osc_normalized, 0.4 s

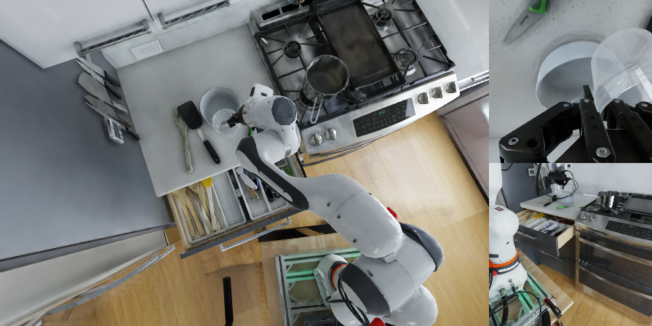R 661 359 157, 38 33 -86, -48 87 11, 11. Camera 314 361 1017, 18 -1 -98, -11 -99 -1

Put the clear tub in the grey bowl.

[0.411, 0.056, -0.093, 0.000, 0.000, 0.000, 1.00]
